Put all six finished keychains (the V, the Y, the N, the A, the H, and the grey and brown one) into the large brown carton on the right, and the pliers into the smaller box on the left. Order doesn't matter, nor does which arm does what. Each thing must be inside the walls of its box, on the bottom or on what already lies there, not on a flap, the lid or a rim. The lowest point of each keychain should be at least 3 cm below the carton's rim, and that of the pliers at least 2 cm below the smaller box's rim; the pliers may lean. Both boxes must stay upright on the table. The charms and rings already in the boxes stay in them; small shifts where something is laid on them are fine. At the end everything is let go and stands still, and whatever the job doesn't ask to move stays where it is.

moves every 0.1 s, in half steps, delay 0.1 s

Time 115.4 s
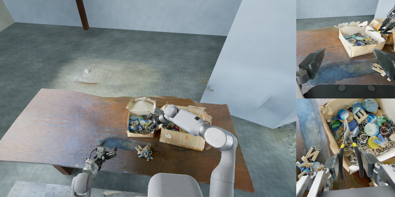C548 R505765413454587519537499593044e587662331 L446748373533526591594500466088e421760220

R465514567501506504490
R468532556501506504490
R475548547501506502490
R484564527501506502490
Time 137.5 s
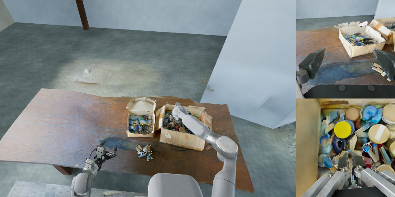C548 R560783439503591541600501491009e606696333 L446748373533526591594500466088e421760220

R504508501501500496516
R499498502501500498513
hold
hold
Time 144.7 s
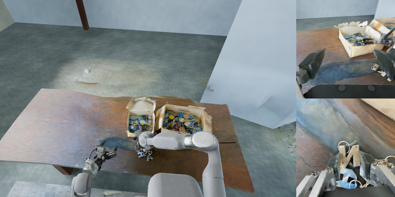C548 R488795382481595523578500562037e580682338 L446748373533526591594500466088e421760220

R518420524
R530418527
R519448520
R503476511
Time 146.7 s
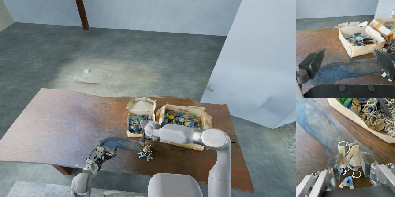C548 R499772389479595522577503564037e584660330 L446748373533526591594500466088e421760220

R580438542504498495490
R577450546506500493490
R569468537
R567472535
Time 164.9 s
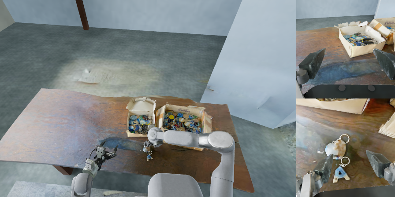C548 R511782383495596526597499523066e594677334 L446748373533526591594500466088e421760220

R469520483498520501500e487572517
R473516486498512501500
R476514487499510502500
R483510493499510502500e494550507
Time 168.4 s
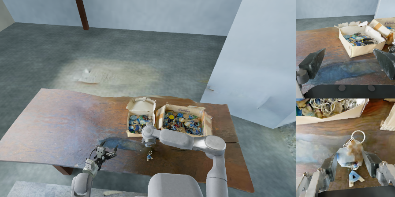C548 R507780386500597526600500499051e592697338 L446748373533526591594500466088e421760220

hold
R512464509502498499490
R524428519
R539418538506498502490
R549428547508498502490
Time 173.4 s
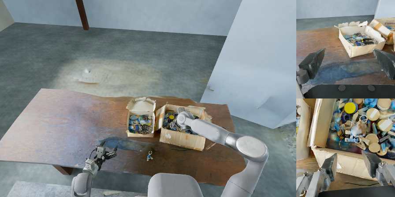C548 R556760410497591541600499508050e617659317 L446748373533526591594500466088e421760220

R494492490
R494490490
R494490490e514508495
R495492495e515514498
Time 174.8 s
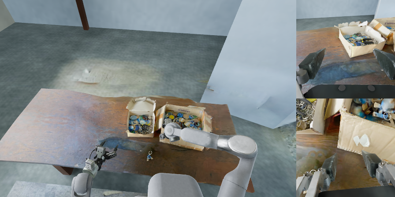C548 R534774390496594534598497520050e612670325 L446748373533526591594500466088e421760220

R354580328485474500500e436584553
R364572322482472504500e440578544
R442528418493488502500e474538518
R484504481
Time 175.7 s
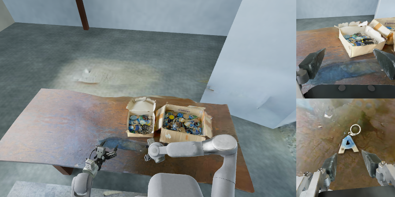C548 R509789362491596525593499535050e601686334 L446748373533526591594500466088e421760220

R491542516e497560510
R495534511e505566505
R494526500
R499516502
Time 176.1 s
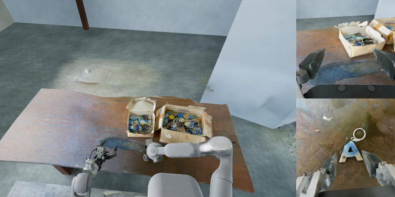C548 R508796364491596525594499535050e600693335 L446748373533526591594500466088e421760220

R501508502498500501460
R501504502498500499460e507516498
R502504499498500499461e504516499
R501504498500500500467
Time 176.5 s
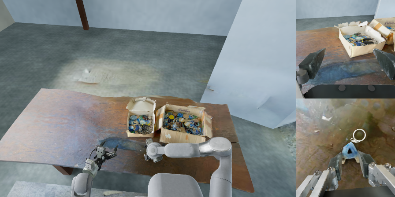C548 R508796365491596525593499536033e600696336 L446748373533526591594500466088e421760220

R502504499500500500467
R502504499500500500467
R502496499
R502488499
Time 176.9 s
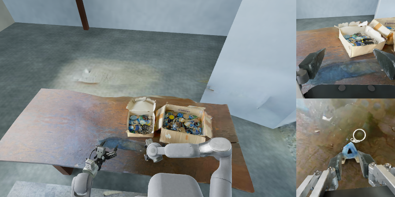C548 R508796364491596525593499536033e601696335 L446748373533526591594500466088e421760220

R505460504
R508436510e517480492
R515424527e524472490
R520424532
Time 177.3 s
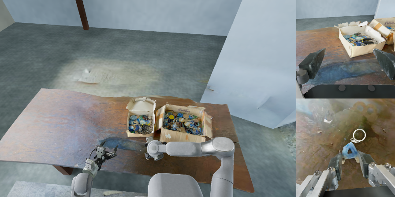C548 R509788365492597524593499536033e602693335 L446748373533526591594500466088e421760220

R517452528
R506480516
R503498503
R501498502
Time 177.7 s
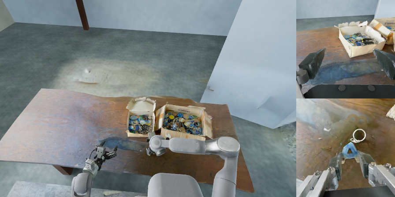C548 R511780368491596525593499536033e606689333 L446748373533526591594500466088e421760220

R501498502
R501498502
R503498503
R503498503
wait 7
R523478521
R547458542
R557444557
R556446553501500502490
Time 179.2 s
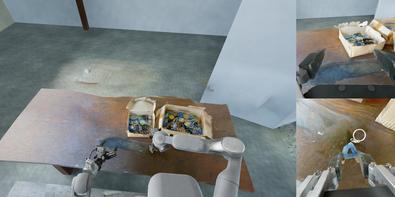C548 R518775373492597524593499536033e610686331 L446748373533526591594500466088e421760220

R553454550e534460474
R551462547e525458476
R553470548
R553476548502500499490
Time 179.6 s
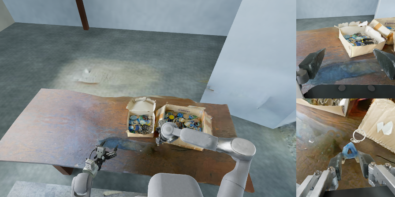C548 R527767382489597524593501537033e615677325 L446748373533526591594500466088e421760220

R568478554504500495490e433322451
R576482556504500493490e419352453
R583486562506502491490
R575494558504502493490
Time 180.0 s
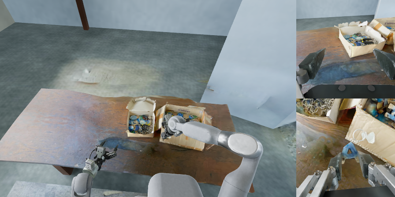C548 R537764391488596524592502539033e605650318 L446748373533526591594500466088e421760220

R567498551e441456488
R569498552
R567498551503500497490
R563500550
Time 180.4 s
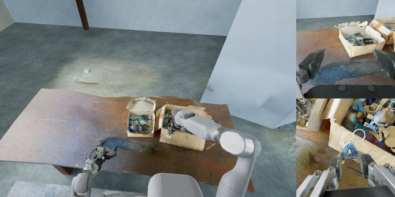C548 R551763402489596525592501539033e594642316 L446748373533526591594500466088e421760220

R562502548
R562504548501498498490
R562504548
R560504547e473518522
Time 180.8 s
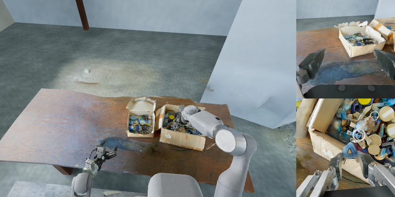C548 R561763411488596525592501540033e591642317 L446748373533526591594500466088e421760220

R560508547
R559512549
R556524546501498498490
R554532544
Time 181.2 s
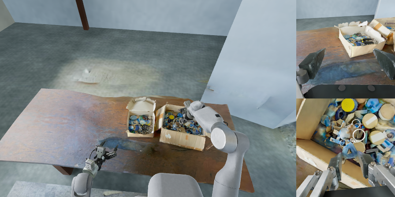C548 R572764420488596525591500540033e588647322 L446748373533526591594500466088e421760220

R542548534
R534560528
R522572518
R519574513500498500490
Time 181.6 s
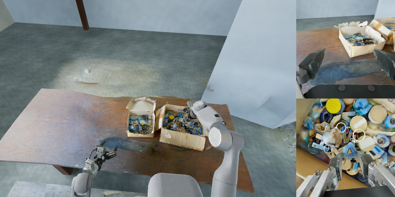C548 R580773427489596526591500541033e590656328 L446748373533526591594500466088e421760220

R511566507
R506556502
R502532501498500499516
R501514498498500499516
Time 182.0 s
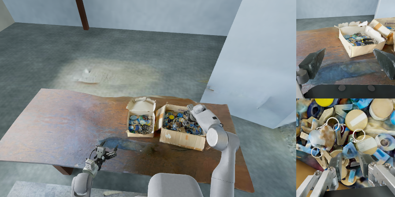C548 R583784429489596525591500541033e591664331 L446748373533526591594500466088e421760220

R498504501500500500514
R496504499500498500505
R496504499
R496504499
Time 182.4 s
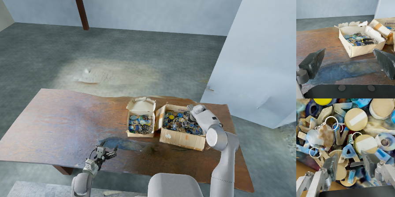C548 R583784429489596525591500541047e591665331 L446748373533526591594500466088e421760220

R498504499
R499466498
R497426495
R497398487502500501540
R497396472502500501540
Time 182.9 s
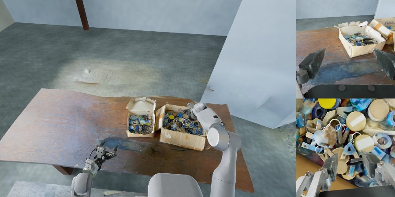C548 R582775428489596525591500542053e591659328 L446748373533526591594500466088e421760220

R496408445500500500530
R494416430500500500511
R494434430
R496446439
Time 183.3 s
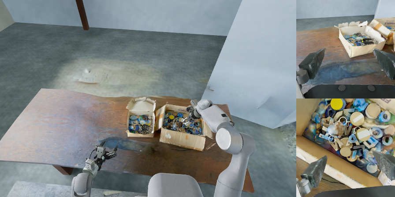C548 R582758417488596525591500541087e592644318 L446748373533526591594500466088e421760220

R497472464e490464468
R499492487e486484490
R501504496
R499502498
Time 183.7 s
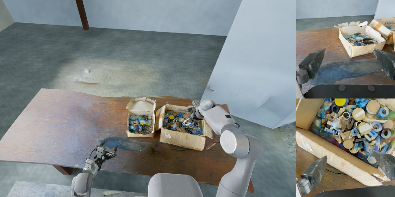C548 R582752411488596525591500541087e592637312 L446748373533526591594500466088e421760220

R496502499
R496502499
hold
hold
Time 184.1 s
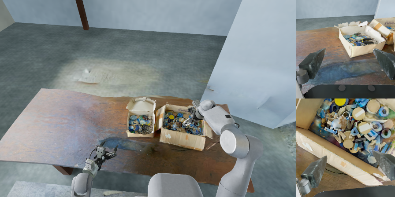C548 R582752411488596525591500541087e592637312 L446748373533526591594500466088e421760220

hold
hold
hold
hold
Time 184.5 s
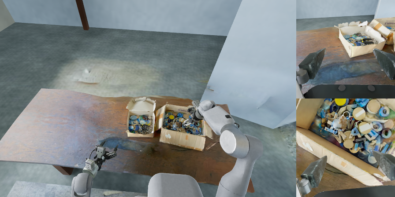C548 R581752411488596525591500541087e592637312 L446748373533526591594500466088e421760220

hold
hold
hold
hold
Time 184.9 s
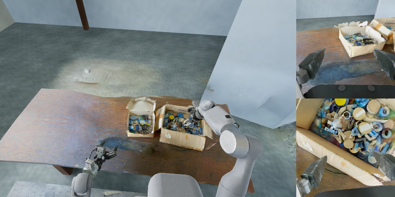C548 R581752411488596525591500542087e592637312 L446748373533526591594500466088e421760220

done
